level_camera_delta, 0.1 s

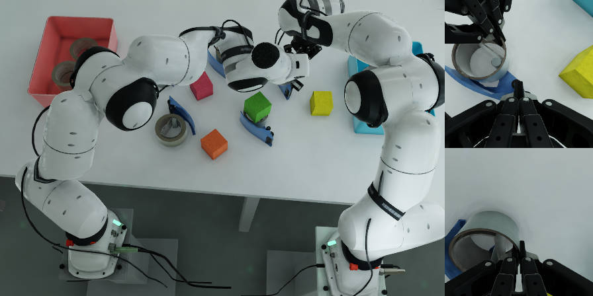R 286 1155 826, 2 97 -23, 100 0 8, 5. L 244 1123 739, 37 86 35, 69 -1 -73, 0. Camera 1195, 1 92 40, 100 -1 0

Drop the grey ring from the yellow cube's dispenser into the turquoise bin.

R501462498499500500495 L497508499499500501499
